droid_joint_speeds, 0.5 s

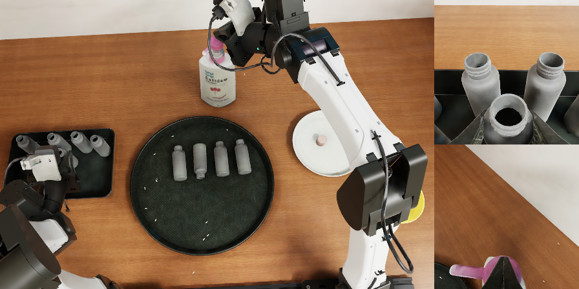R joints 18 118 113 -32 -29 -19, 517 2 277, 53 68 -51, 79 -61 0, 0. L joints 37 100 20 54 33 16, 348 394 71, 94 1 -35, 1 -100 0, 30. Camera 24 20 891, 37 0 -93, -5 -100 -2

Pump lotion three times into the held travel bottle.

[0.00, 0.00, 0.00, 0.00, 0.00, 0.00, 1.00, 0.00, 0.00, 0.00, 0.00, 0.00, 0.00, 0.35]
